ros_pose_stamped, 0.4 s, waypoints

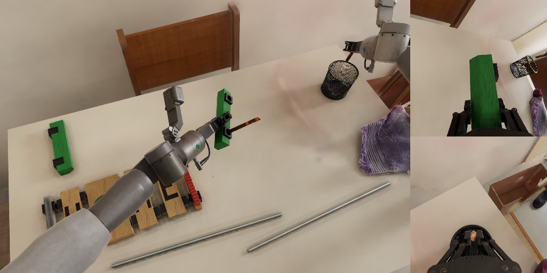R 635 -618 166, 61 -36 -71, -51 -86 0, 8. L 567 -182 116, 56 -71 -43, -28 -65 71, 40. Camera 121 20 811, 50 -18 -85, -33 -94 0
right_pose: {position: {x: 0.6353, y: -0.6182, z: 0.1659}, orientation: {x: 0.891, y: -0.241, z: 0.370, w: 0.102}}
right_gripper: {position: 0.0084}
left_pose: {position: {x: 0.5670, y: -0.1818, z: 0.1162}, orientation: {x: 0.847, y: 0.000, z: 0.329, w: 0.418}}
left_gripper: {position: 0.0401}

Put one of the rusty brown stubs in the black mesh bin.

right_pose: {position: {x: 0.6355, y: -0.6141, z: 0.1308}, orientation: {x: 0.892, y: -0.242, z: 0.368, w: 0.102}}
right_gripper: {position: 0.0000}
left_pose: {position: {x: 0.5669, y: -0.1817, z: 0.1161}, orientation: {x: 0.847, y: -0.001, z: 0.329, w: 0.418}}
left_gripper: {position: 0.0000}
